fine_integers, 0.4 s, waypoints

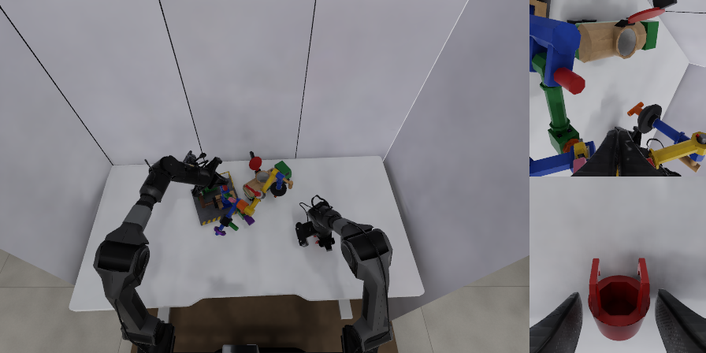R 333 -233 22, 3 -23 -97, 98 20 -1, 51. L 428 120 253, 30 -64 -71, 46 -56 69, 0. Camera -105 -28 1071, 56 1 -83, 2 -100 -1
33263,-23324,2243,18712,22956,-2309,5090,42756,11977,25258,22532,7241,1239,0

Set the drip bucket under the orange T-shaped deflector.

33425,-23678,1989,18914,22738,-2253,3296,42813,11958,25248,22547,7062,1219,0
